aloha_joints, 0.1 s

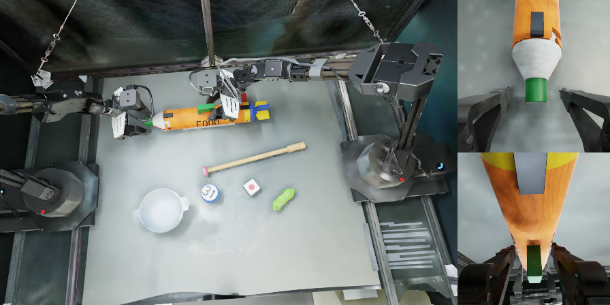R joints -34 22 13 51 30 -72, 218 19 66, -4 65 -76, -100 -1 4, 45. L joints 60 2 54 -74 33 122, 216 221 33, 3 -64 -77, -100 -4 0, 60. Camera -181 -17 835, 32 -1 -95, -9 -100 -1
[1.052, 0.034, 0.945, -1.294, 0.568, 2.124, 0.98, -0.593, 0.389, 0.219, 0.889, 0.517, -1.262, 0.73]

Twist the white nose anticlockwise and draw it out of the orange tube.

[1.052, 0.034, 0.945, -1.294, 0.568, 2.124, 1.00, -0.592, 0.380, 0.222, 0.891, 0.514, -1.265, 0.71]
